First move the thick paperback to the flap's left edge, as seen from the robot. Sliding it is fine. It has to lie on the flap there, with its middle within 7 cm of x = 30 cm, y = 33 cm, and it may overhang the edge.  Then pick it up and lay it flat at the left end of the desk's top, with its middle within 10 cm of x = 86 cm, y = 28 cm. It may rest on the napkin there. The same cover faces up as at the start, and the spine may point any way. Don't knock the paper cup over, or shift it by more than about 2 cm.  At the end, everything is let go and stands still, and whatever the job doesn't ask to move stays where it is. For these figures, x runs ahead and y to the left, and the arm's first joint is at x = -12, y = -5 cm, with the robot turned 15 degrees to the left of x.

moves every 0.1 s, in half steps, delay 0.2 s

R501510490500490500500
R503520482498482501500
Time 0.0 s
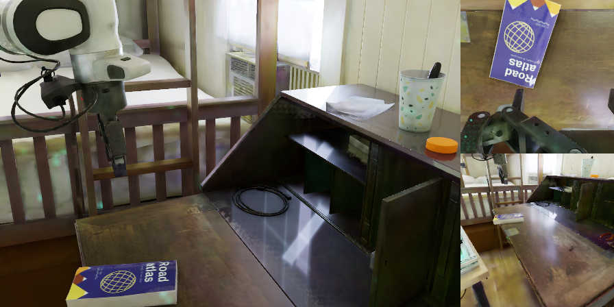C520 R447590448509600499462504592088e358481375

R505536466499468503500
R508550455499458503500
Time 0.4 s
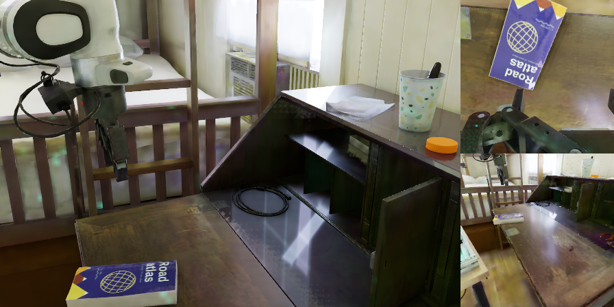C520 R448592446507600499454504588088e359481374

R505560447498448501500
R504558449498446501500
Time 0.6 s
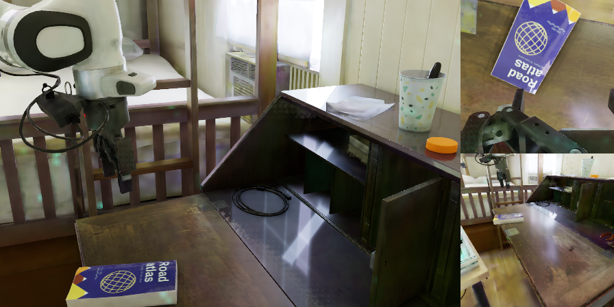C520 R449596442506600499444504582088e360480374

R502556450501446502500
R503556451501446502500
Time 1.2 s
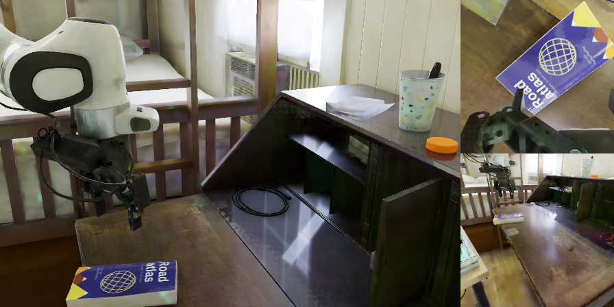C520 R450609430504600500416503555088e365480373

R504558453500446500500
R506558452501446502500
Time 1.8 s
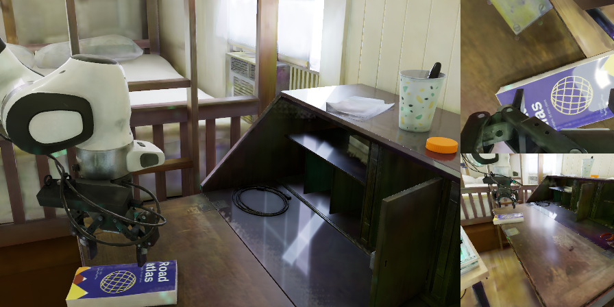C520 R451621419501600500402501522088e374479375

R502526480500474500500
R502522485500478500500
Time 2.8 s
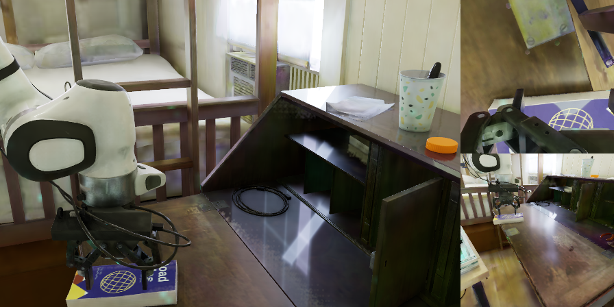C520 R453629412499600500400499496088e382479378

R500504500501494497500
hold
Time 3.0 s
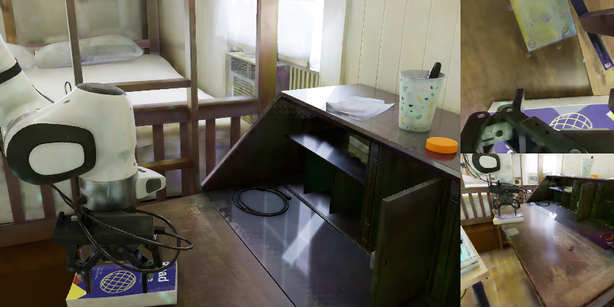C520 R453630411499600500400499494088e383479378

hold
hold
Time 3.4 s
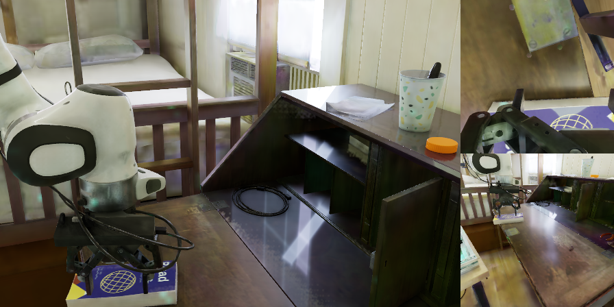C520 R453630411500600499400500493088e383479378

hold
hold
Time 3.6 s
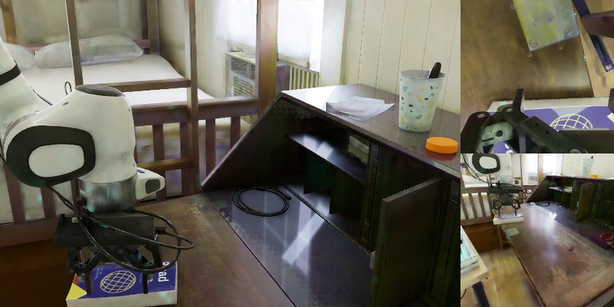C520 R453630411500600500400500492088e383479378

hold
hold
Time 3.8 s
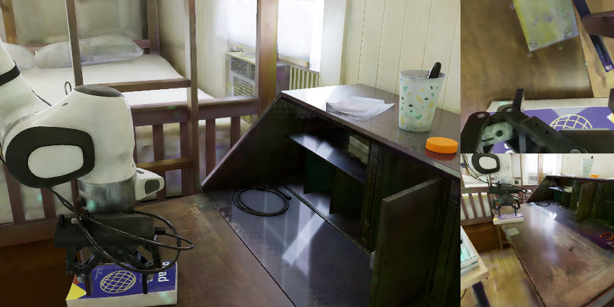C520 R453630411500600500400500492088e383479378

R498520501
R498542501
R495570503500498500500
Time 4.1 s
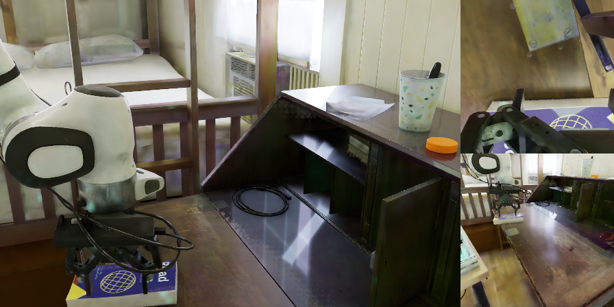C520 R453630411500600500400500492088e383479378

R496592505500498500500
R499586503
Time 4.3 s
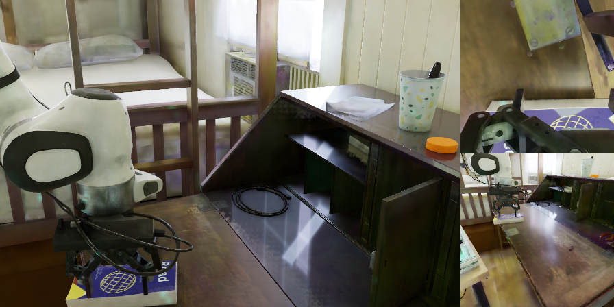C520 R453632411502600501400502491088e385479379

R502564511
R505540523495498503500
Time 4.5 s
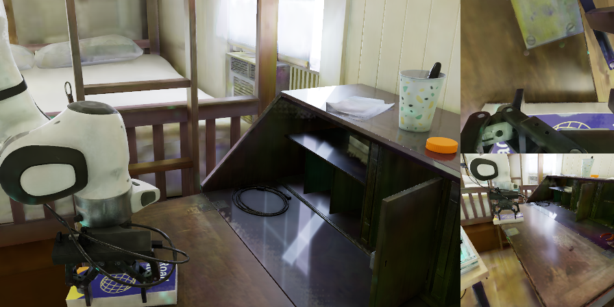C520 R452637412502600503400502491088e391480384

R506520552
R506510578
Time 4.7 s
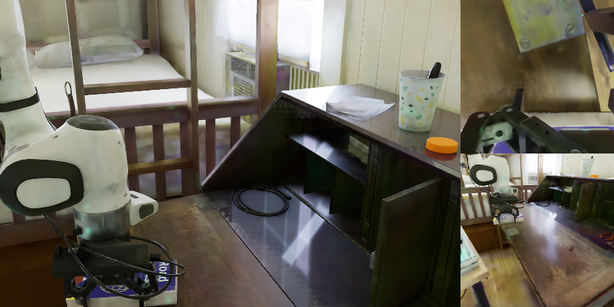C520 R450642412502600502400502490088e396481389

R500508596498500501500
R494508605
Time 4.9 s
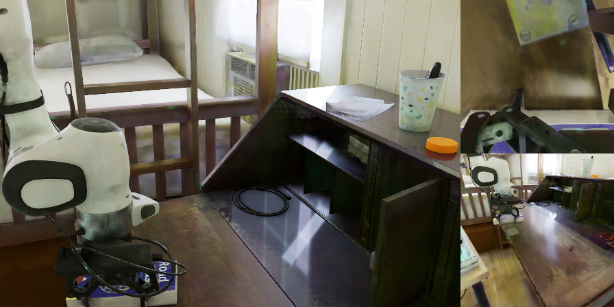C520 R451643416501600501401502489088e397482392

R492510587
R491510588498504504500
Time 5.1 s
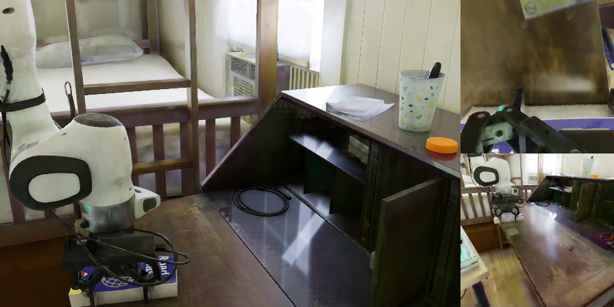C520 R451643422502600502401503487088e397482395

R489510589496506505500
R491510576496506505500
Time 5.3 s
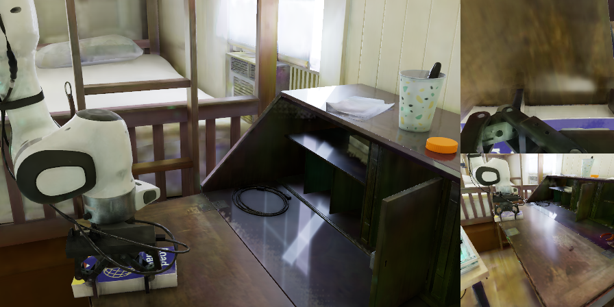C520 R450643428503600502401503487088e397482397

R489510585496508505500
R486510591496510505500
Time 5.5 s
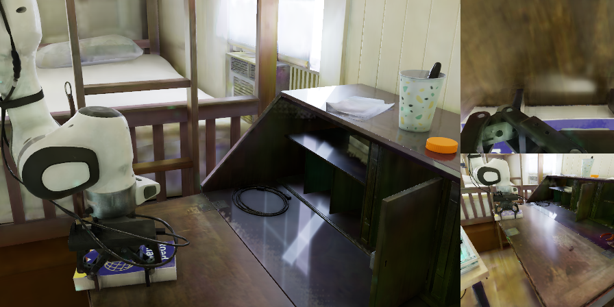C520 R449643434503600502401503487088e398483399

R486512577496510505500
R486512584496512505500
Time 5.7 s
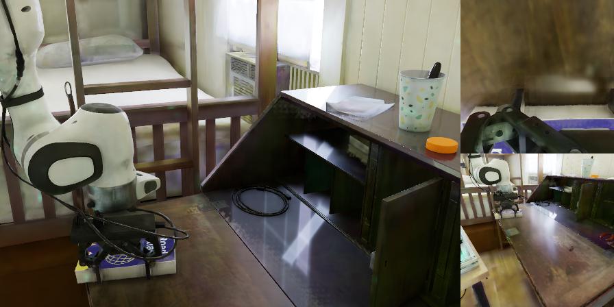C520 R449643439503600502401504488088e398483401

R485512589496514505500
R486512577496514505500
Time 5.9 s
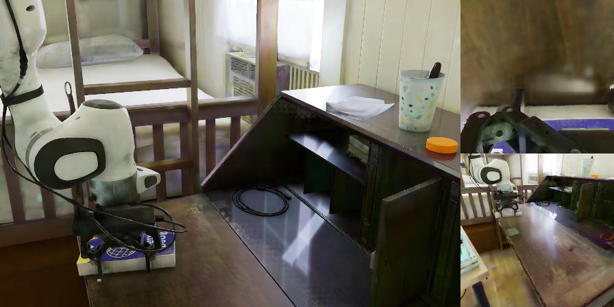C520 R448643445503600503401504490088e398484403

R484512585496516505500
R483514590494518506500
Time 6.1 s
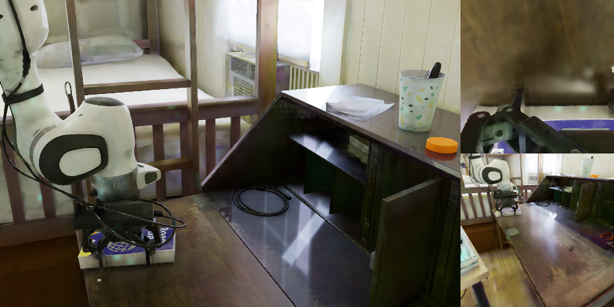C520 R447643450503600503400504492088e398485405

R485514579494516506500
R485514589496520505500
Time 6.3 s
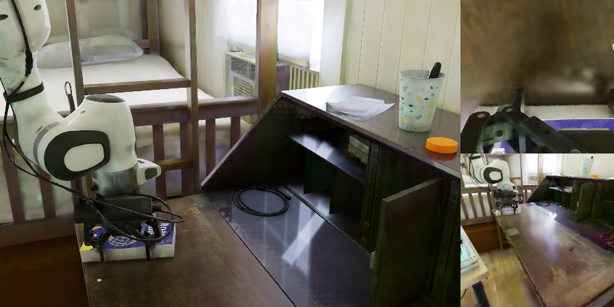C520 R446643455503600503400503495088e397485408

R485514594496522505500
R485514579496520505500
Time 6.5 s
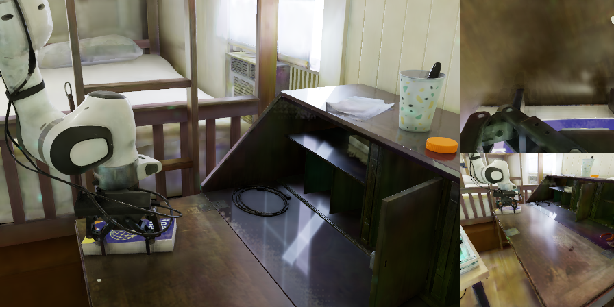C520 R446643461503600503400503498088e397486410

R485514587494524506500
R487514593494526506500
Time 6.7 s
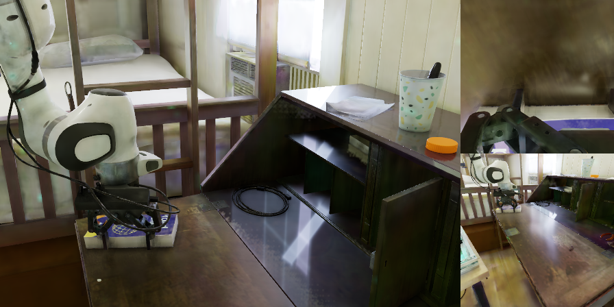C520 R445642467503600503400503503088e397487412

R489514577496522505500
R489516582496524505500
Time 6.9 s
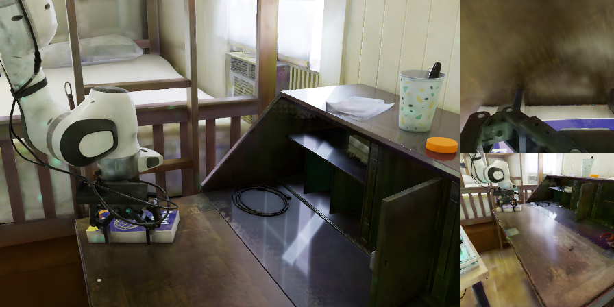C520 R444642472503600503400503507088e397488415

R489516585496528505500
R489516589494532506500
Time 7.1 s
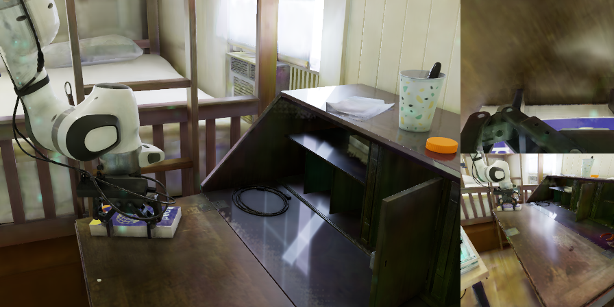C520 R444642477503600503401503512088e397489417

R489514593494534506500
R491516592496534505500
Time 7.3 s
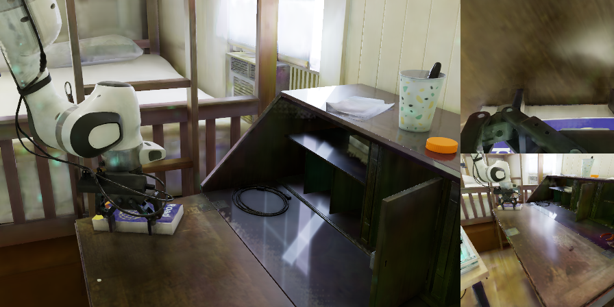C520 R444642482503600503402503518088e397490420

R492516587496532505500
R496514566496524505500
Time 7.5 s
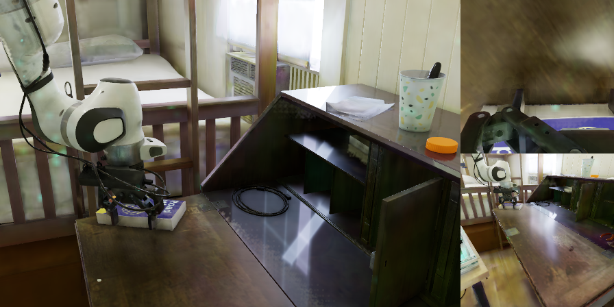C520 R444641488503600503403502525088e397492422

R496512547494518506500
R492506517494512506500
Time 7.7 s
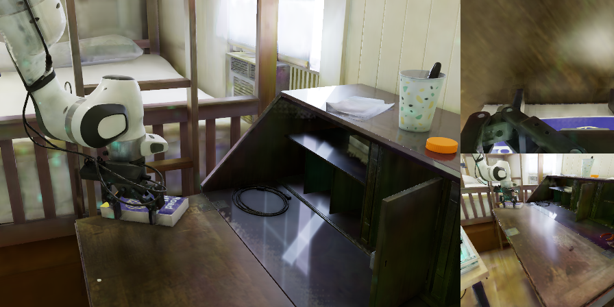C520 R444641494503600503405502531088e397493425

R484498493495510508500
R473488479492508495500
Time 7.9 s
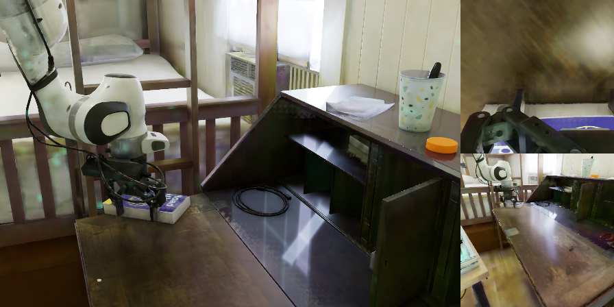C520 R444641497503600502406502533088e397494426

R462476469488508484500
R451466469484506470500
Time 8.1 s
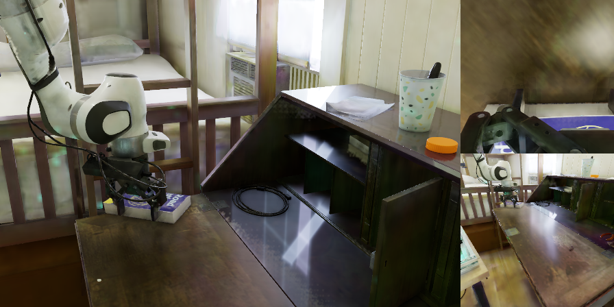C520 R445641497504600502406503534088e396494426

R443462472482504464500
R442464475483506461500
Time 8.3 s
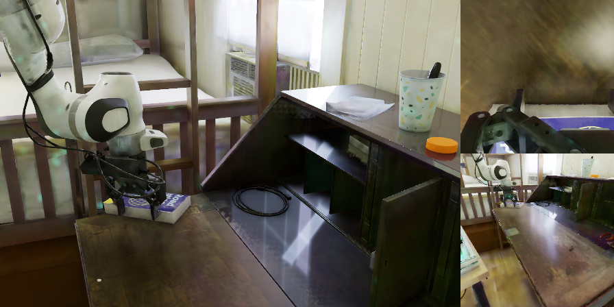C520 R445639495510600499407509534088e394493426

R451466474482506459500
R461466475483508457500
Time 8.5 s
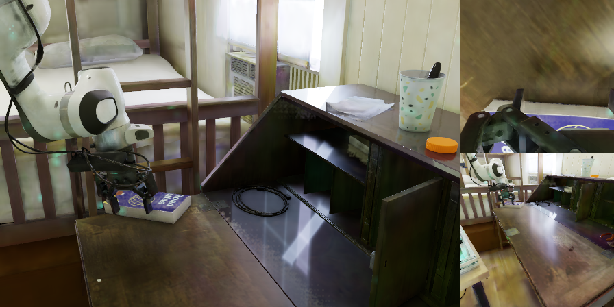C520 R441636495520598496408521533088e389491424

R468466475482508455500
R471466480481508453500
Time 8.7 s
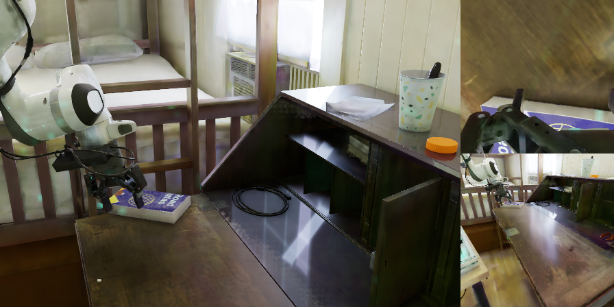C520 R438634494531595492411532532088e385490423

R473464483481506450500
R475462494483506449500
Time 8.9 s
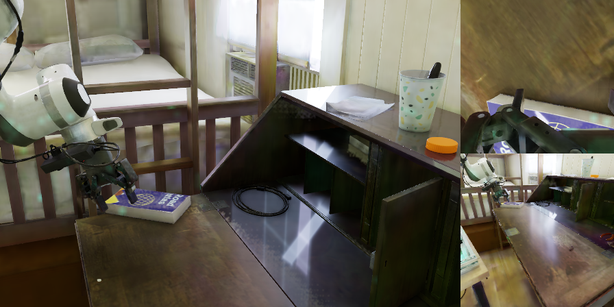C520 R435632493541590488415543530088e381489423

R477462505482506448500
R479464515484504447500
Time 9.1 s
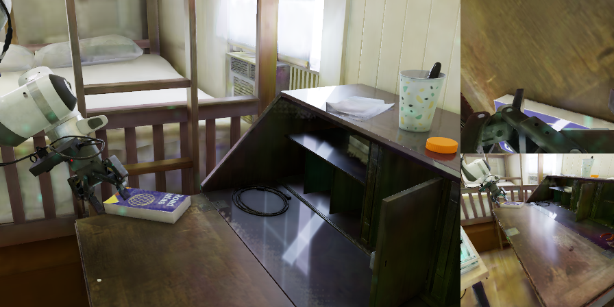C520 R433630491551584484421554528088e378489423

R478470525483504445500
R472478538483504445500
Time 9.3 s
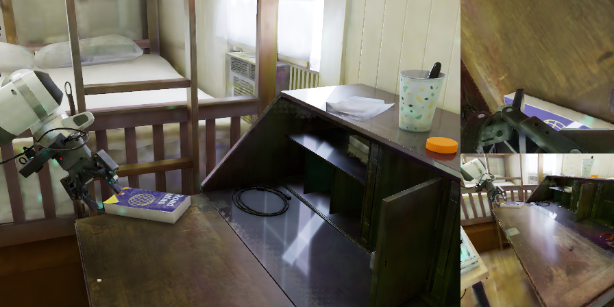C520 R430626491561577480427564526088e374490423

R466484551482504443500
R461494571483502445500
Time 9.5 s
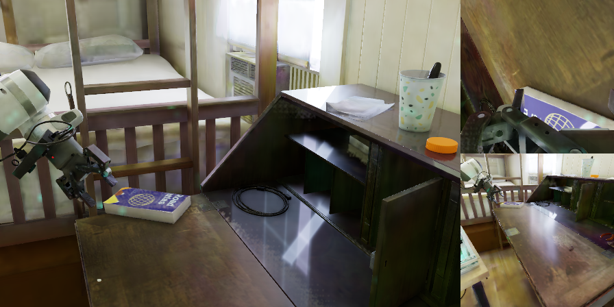C520 R428623492569568477436573523088e370491425

R459504586483502445500
R466512575487502456500
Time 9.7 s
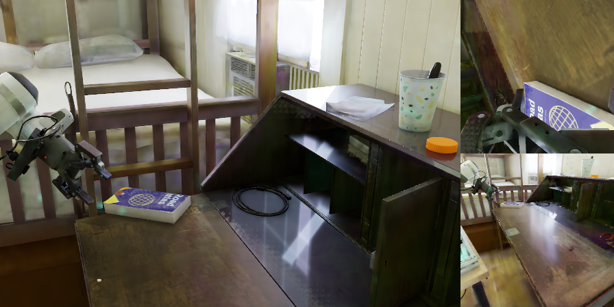C520 R426621495577559474445581520088e365495430

R473528578485504457500
R477540580484506456500
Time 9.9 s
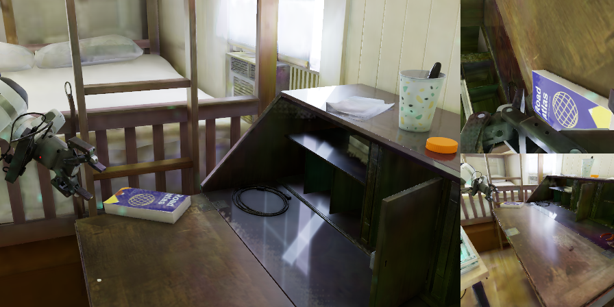C520 R423620500584548474455588516088e359501435

R480540564488506465500
R485560563487506463500
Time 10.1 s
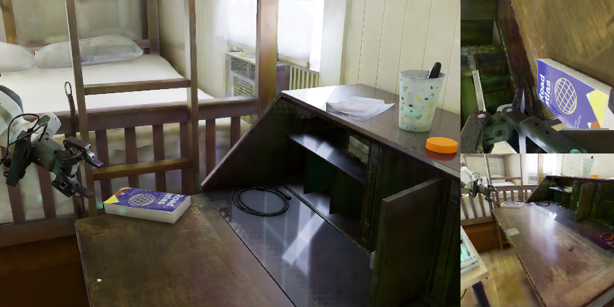C520 R422620506588539473464592513088e355508440

R490568556486506466500
R493570554486508466500
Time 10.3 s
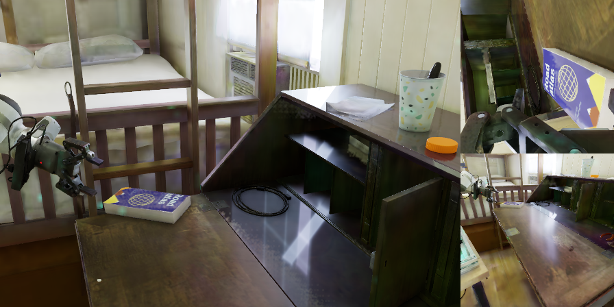C520 R421621511591530473472595511088e351516446

R493570546487508471500
R497568537488508477500
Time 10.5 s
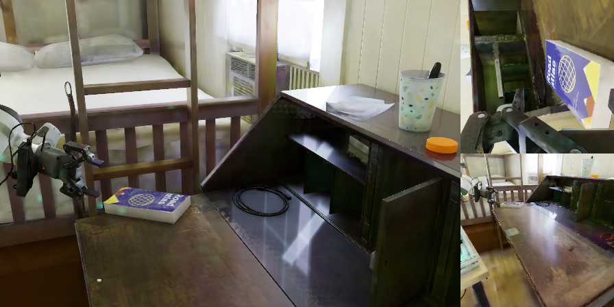C520 R421624516594521472480598509088e349524450

R499562529490508483500
R498554520490508487500
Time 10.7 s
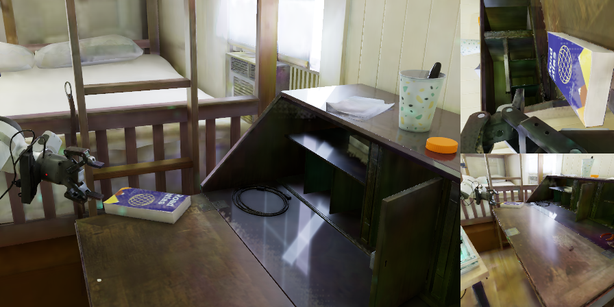C520 R421627520595513472488599507088e347534453

R498548513491508489500
R497544507490508492500
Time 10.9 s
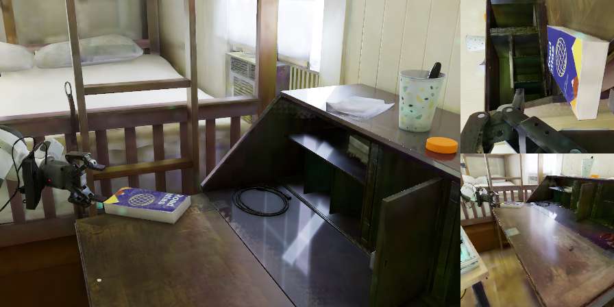C520 R422629523596508472493600505088e347541455

R495544503491508494500
R496544500491508494500
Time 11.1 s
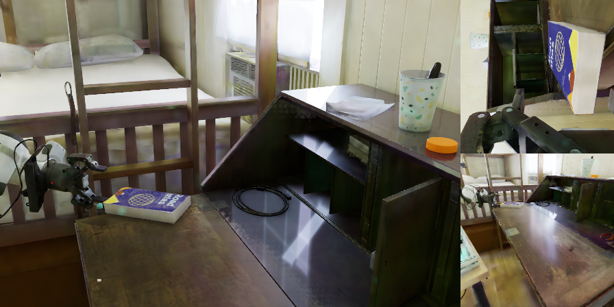C520 R422630525596505472496600504088e347545456

R497546499491508494500
R497544495492508495500
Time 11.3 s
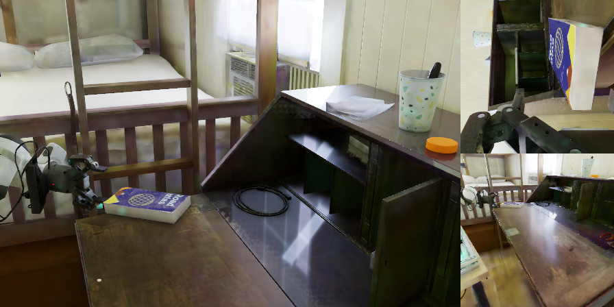C520 R422631526596502472499600503088e347549457

R496540490494508499500
R496536486496510500500
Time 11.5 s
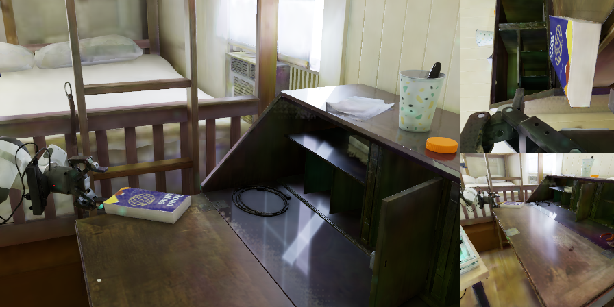C520 R422632527596500472500600503088e347552458

R497532483496510500500
R496532482495510503500
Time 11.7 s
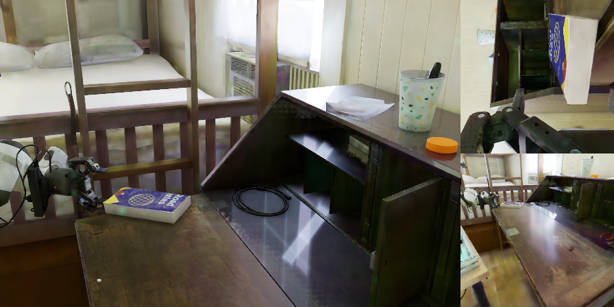C520 R423633528596499472502600503088e347554458

R496532479495510503500
R496532482495508503500
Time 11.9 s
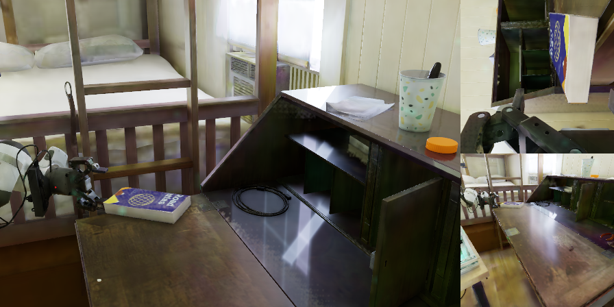C520 R423633528596499472502600503088e347555458

R496524486497504502500
R496514493
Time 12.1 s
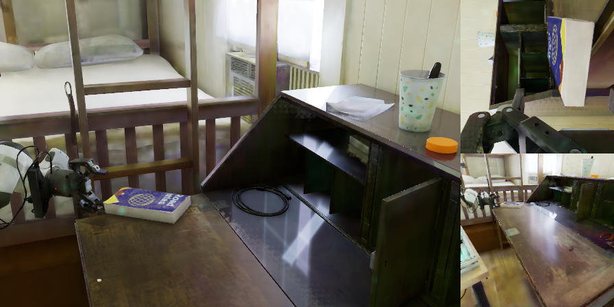C520 R423634527595499470502600501088e348556458

R496504498
hold
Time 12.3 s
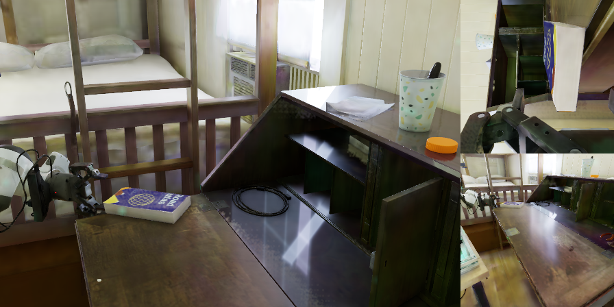C520 R422637526595499469502600500088e348558458

R500496500
R501496497
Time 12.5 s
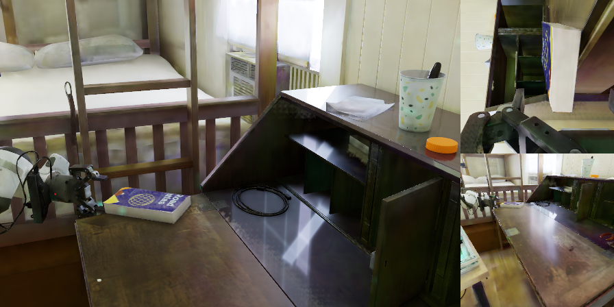C520 R422637526595499469501600500088e348559459

R501498497
R501498497
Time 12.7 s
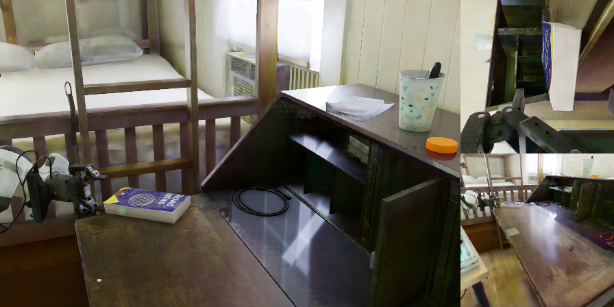C520 R422637526595499469501600500088e349559459

R501498497
R501498497
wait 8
